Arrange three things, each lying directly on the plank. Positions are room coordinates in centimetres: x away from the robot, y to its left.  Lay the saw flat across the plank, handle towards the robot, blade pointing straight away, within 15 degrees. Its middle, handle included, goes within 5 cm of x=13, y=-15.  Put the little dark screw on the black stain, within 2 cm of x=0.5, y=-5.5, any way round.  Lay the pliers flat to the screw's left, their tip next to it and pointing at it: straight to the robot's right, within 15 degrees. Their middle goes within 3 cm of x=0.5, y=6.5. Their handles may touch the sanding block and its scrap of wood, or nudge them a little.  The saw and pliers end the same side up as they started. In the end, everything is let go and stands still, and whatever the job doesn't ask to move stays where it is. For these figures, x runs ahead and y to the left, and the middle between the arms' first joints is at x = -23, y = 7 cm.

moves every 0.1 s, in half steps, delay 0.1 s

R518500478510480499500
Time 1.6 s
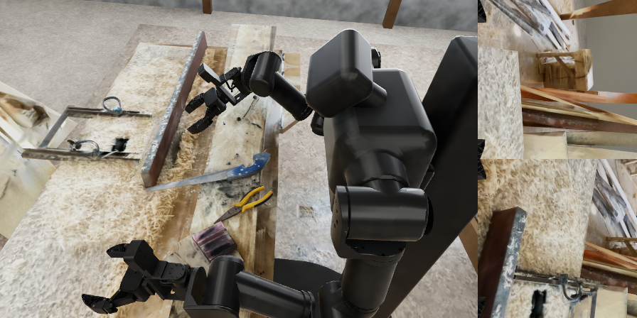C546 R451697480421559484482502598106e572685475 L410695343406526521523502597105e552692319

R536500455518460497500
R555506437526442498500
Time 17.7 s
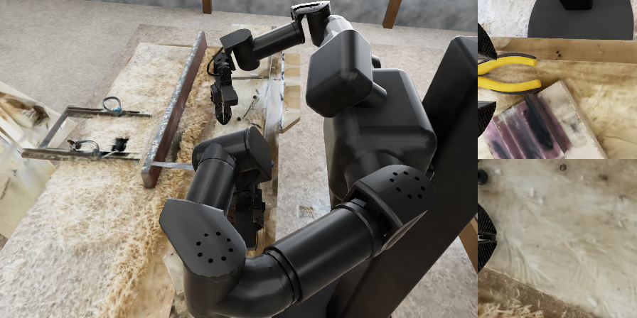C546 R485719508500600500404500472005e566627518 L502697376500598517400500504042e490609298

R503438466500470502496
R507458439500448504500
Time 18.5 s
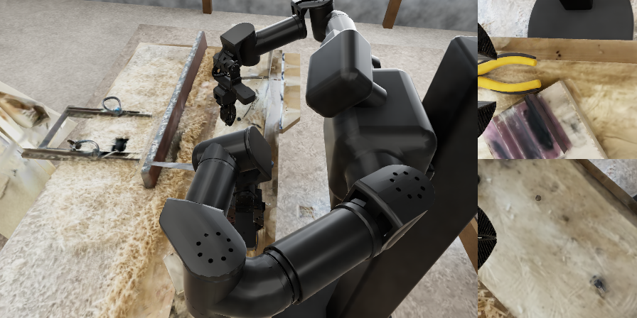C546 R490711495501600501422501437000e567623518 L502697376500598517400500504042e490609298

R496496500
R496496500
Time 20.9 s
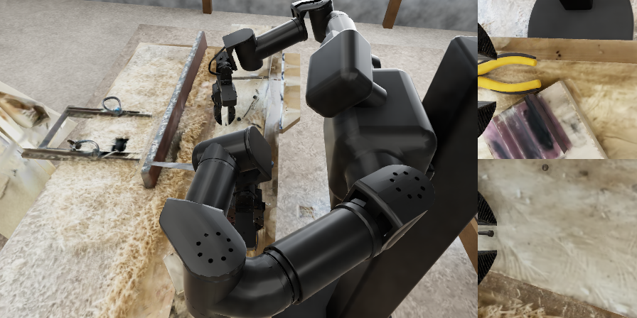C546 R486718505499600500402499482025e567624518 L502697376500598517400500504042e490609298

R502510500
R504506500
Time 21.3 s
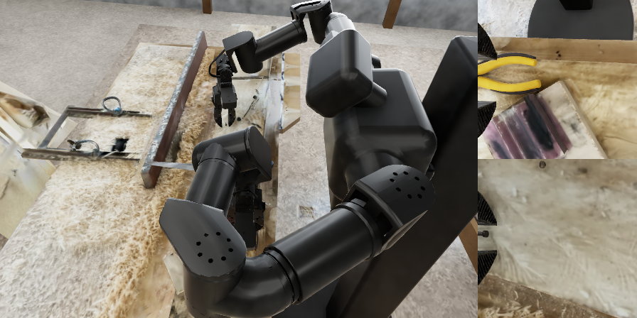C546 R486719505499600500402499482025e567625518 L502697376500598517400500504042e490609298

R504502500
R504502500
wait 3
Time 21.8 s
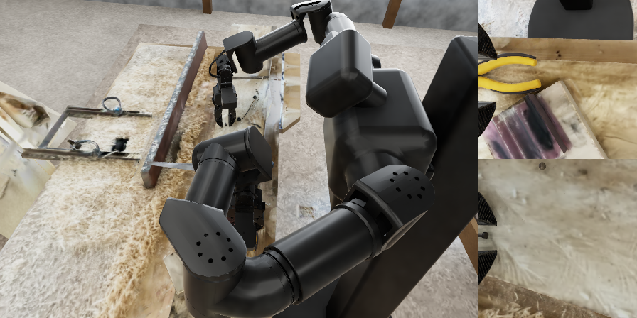C546 R486719505499600500402499482025e567625518 L502697376500598517400500504042e490609298

hold
R500502500
R502506500
R502506500
R502504500
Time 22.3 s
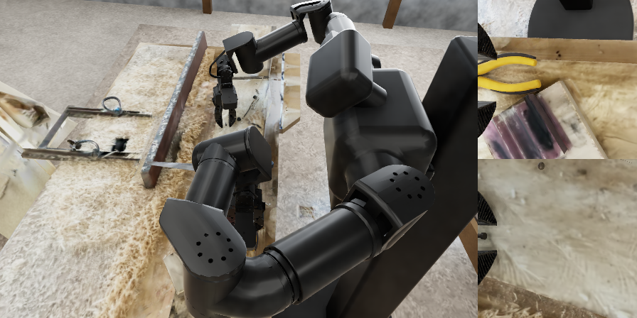C546 R487720505499600500402499482025e567625518 L502697376500598517400500504042e490609298

R500504502500500500475
R500504502500500500475
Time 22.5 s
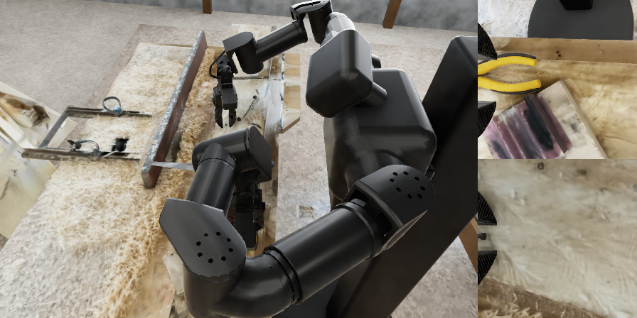C546 R487720505499600500402499482021e567625518 L502697376500598517400500504042e490609298

R502504500500500500483
R502502500500500498495
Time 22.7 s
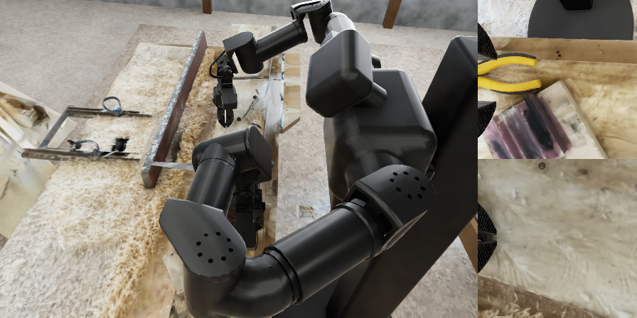C546 R487720505499600500402499482006e567625518 L502697376500598517400500504042e490609298

R502502500500500498495
R502502500500500500495
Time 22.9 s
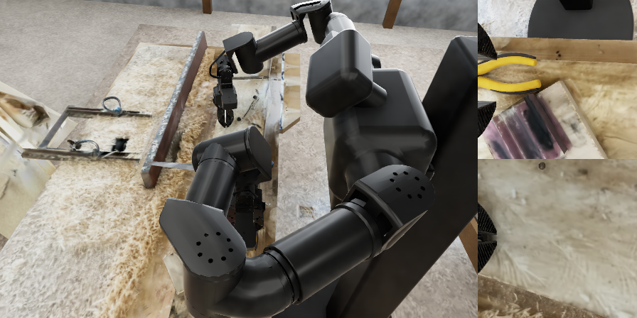C546 R487720505499600500402499482006e567625518 L502697376500598517400500504042e490609298

hold
hold
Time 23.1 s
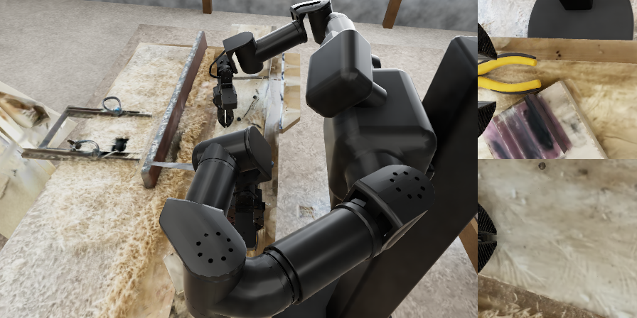C546 R487720505499600500402499482006e567625518 L502697376500598517400500504042e490609298

hold
hold
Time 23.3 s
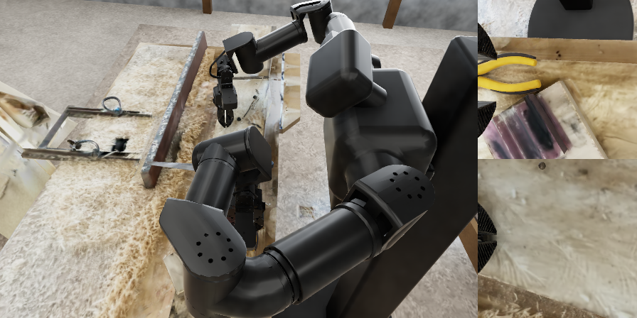C546 R487720505499600500402499482006e567625518 L502697376500598517400500504042e490609298

R502484500
R502468500
R501440486500490500495
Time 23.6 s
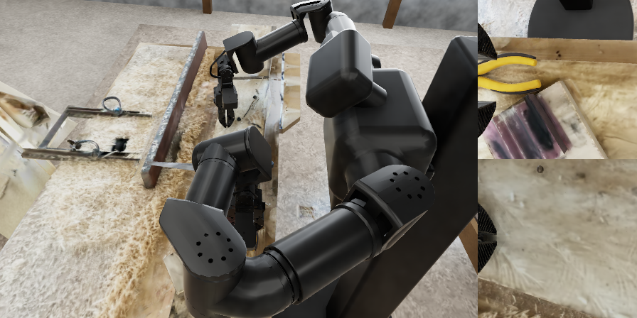C546 R488719505500600500402500482006e567624518 L502697376500598517400500504042e490609298

R500420470500478502495
R505444441502458504495
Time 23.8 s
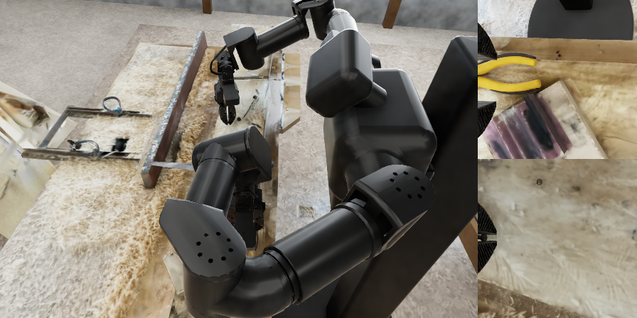C546 R489714503501600499403501478006e568621518 L502697376500598517400500504042e490609298

R514476421502446504495
R521492408500440502495
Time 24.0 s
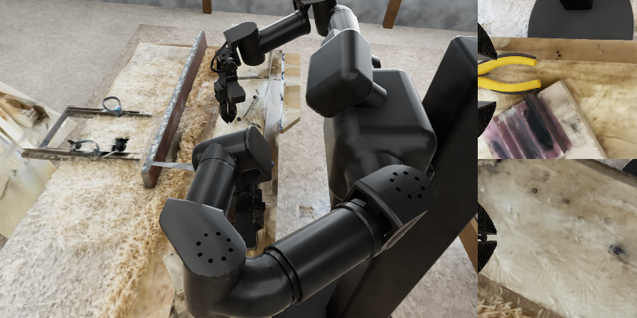C546 R490709496500600501408501462006e569619518 L502697376500598517400500504042e490609298

R521494408498440502495
R520494406498440502495
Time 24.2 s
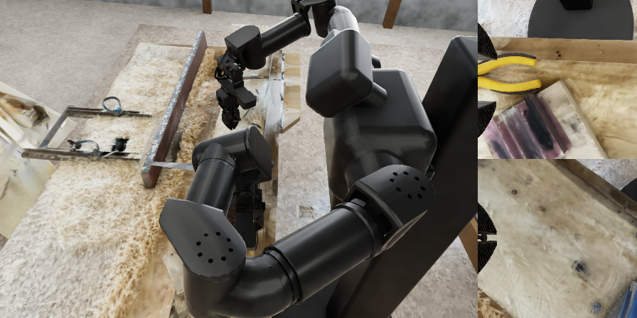C546 R493709487500600501418501443006e568620518 L502697376500598517400500504042e490609298

R519492408500440502495
R517492408500440502495
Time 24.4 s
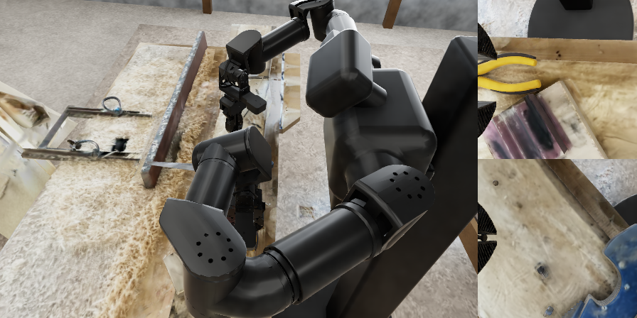C546 R496710478501600501432501426006e567624518 L502697376500598517400500504042e490609298

R516492406498440504495
R516492406498442504495
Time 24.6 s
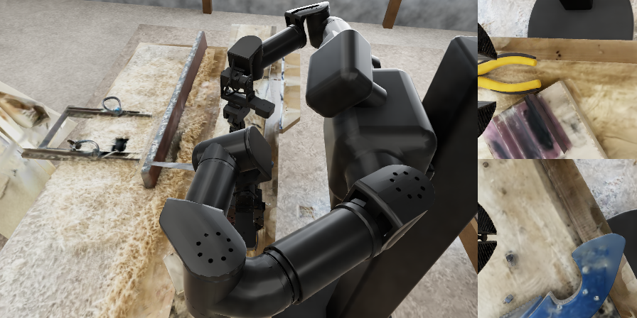C546 R499709469501600501450501413006e564630517 L502697376500598517400500504042e490609298

R519494408498442502495
R516494406498440502495
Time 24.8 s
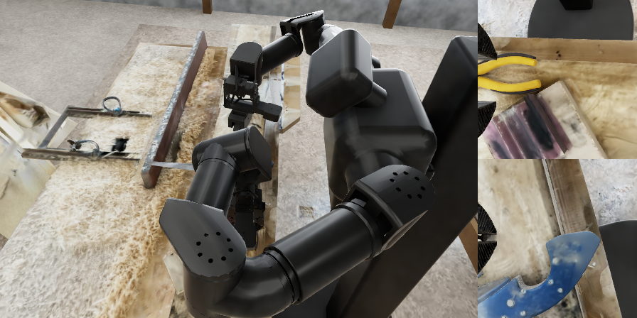C546 R502709459501600501469501405006e560637515 L502697376500598517400500504042e490609298

R516494406498440504495
R516494406498440504495
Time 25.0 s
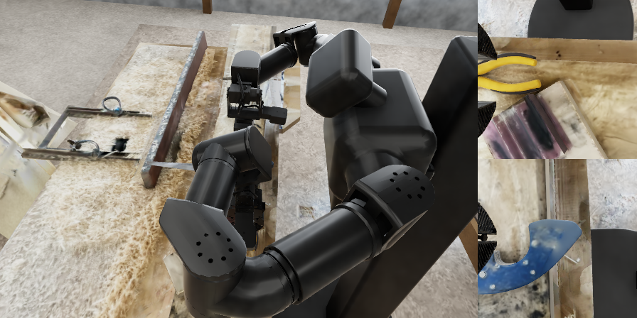C546 R504709453501600501485501401006e557642513 L502697376500598517400500504042e490609298

R516494406498440502495
R517500408498442502495e420526454
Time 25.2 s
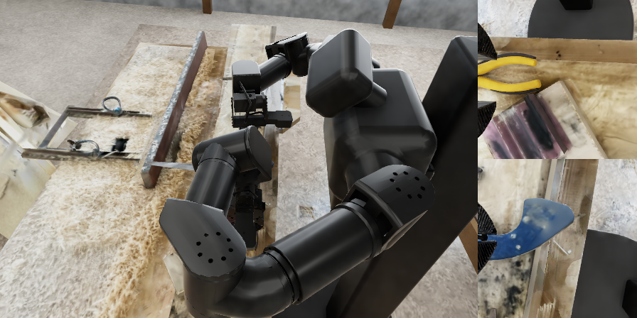C546 R507709441500600501512501401006e549650507 L502697376500598517400500504042e490609298

R517510412498444502495e418512453
R506534451502464504495
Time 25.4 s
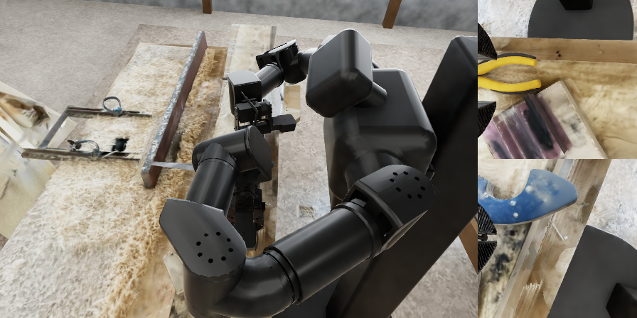C546 R509710431501600499532499405006e542654502 L502697376500598517400500504042e490609298

R497556482502486502495
R498544498
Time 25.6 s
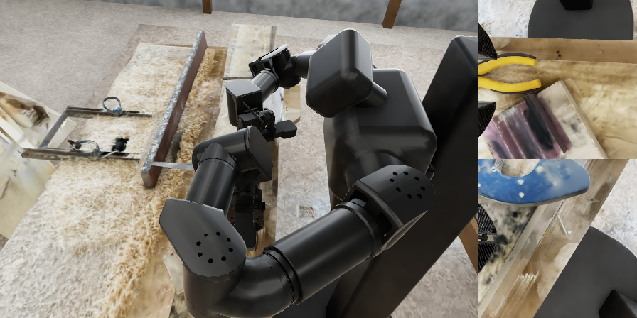C546 R510715427499600500542501409006e537656499 L502697376500598517400500504042e490609298

R500526500e491480509
R496508500e489474513
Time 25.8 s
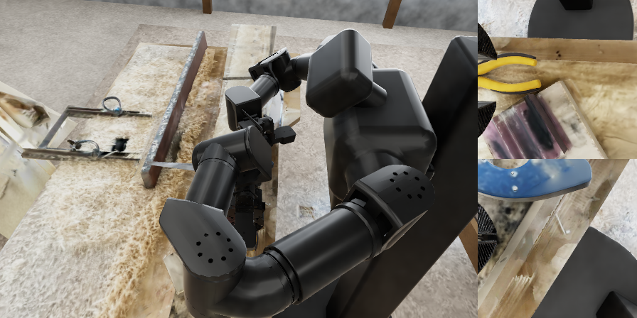C546 R511719426501600500543500410006e537657498 L502697376500598517400500504042e490609298

R489498509
R492496503
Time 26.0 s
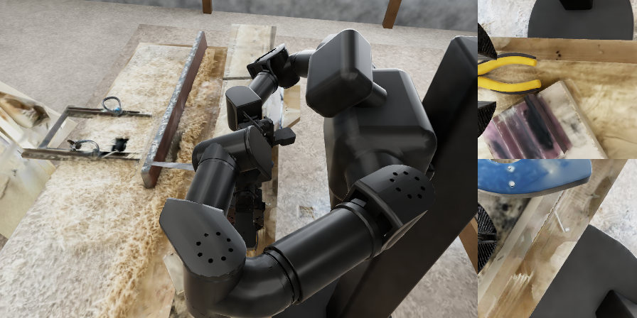C546 R511720426501600500543500410006e536655499 L502697376500598517400500504042e490609298

R492496503
R492496503
R492496503
R494496502
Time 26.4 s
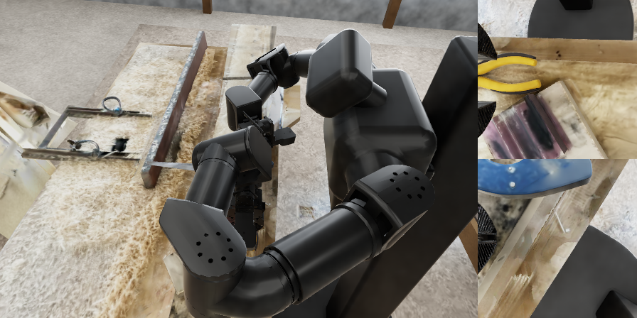C546 R510720427501600500543500410006e536654499 L502697376500598517400500504042e490609298

R496498502
hold
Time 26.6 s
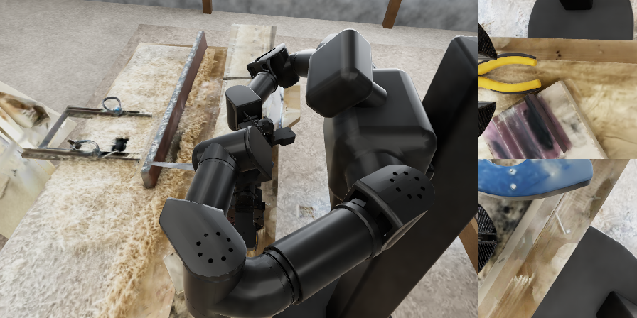C546 R510720427500600500543500410006e536654499 L502697376500598517400500504042e490609298

hold
hold
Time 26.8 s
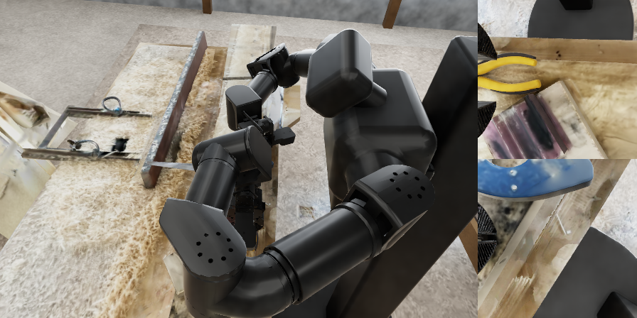C546 R510720427500600501543500410006e536654499 L502697376500598517400500504042e490609298

hold
R500500500498500500514
R500500500498500500511
R502490500500500500509
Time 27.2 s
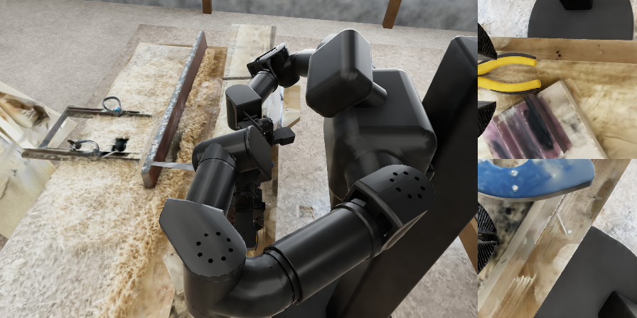C546 R509720427500600500543500409010e536654499 L502697376500598517400500504042e490609298

R502480498e483464511
R500448502e475442518
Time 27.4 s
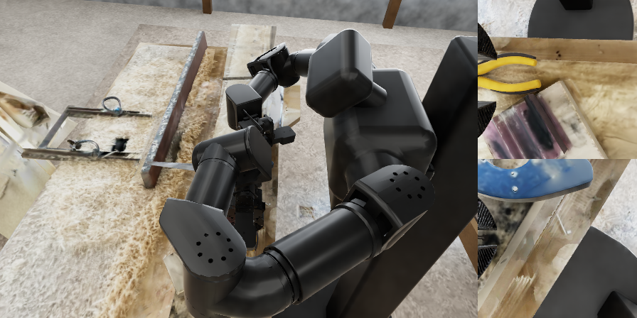C546 R510719427500600500543500410015e536654499 L502697376500598517400500504042e490609298

R497420510
R498426548
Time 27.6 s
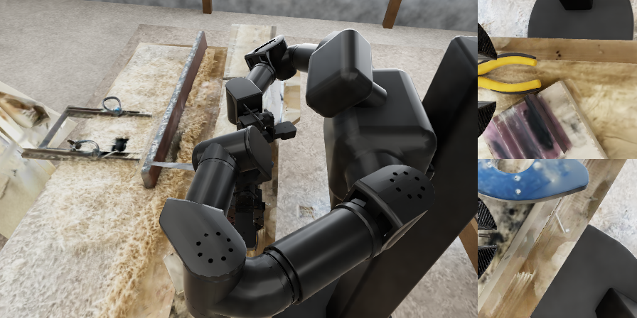C546 R511715427501600500542499409016e534648501 L502697376500598517400500504042e490609298

R503442584
R505458608e573418560
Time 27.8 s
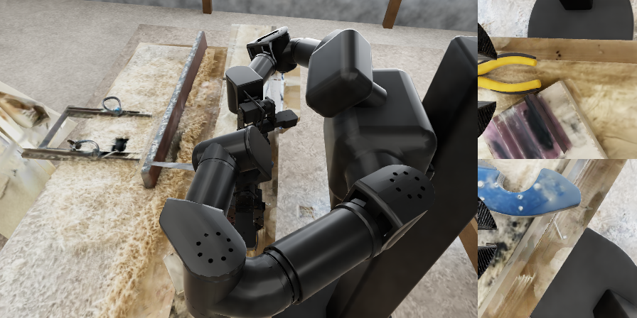C546 R511705433501600500543500410016e536641506 L502697376500598517400500504042e490609298

R507468610e581422552
R504476600
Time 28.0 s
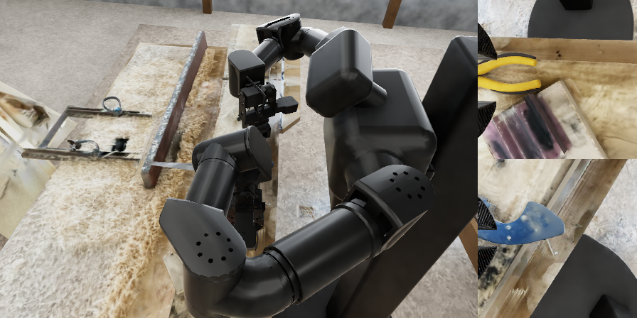C546 R512701444500600499543499410016e544633512 L502697376500598517400500504042e490609298

R505482582
R501490542
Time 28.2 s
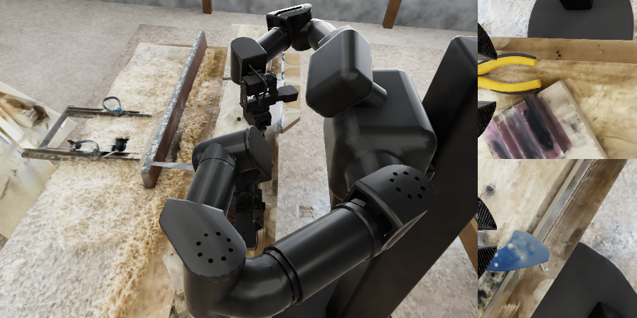C546 R513699453500600500543500410016e550628515 L502697376500598517400500504042e490609298

R497496514
hold
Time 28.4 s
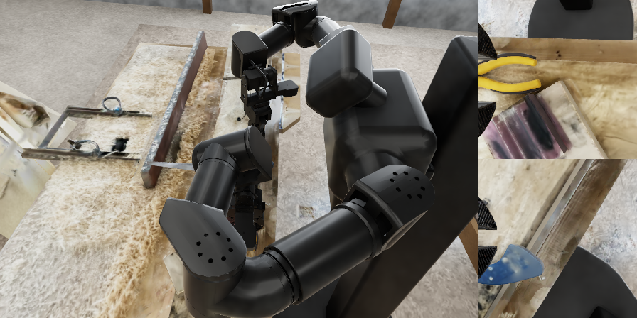C546 R513699457500600500543500410016e553626516 L502697376500598517400500504042e490609298

hold
hold
